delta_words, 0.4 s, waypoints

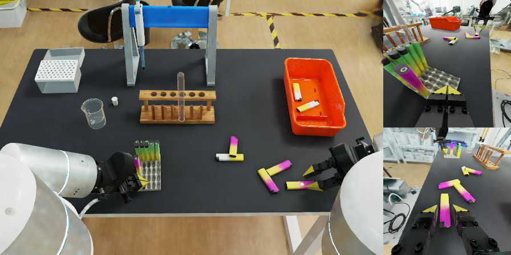R 338 832 489, -76 65 -3, -4 0 100, 31. L -124 839 481, 63 71 32, 44 1 -90, 0. Camera 859, 1 78 63, 100 -1 0

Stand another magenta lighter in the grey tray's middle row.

R left 4 down 11 tipaway 0 close 3 L right 0 tipaway 0
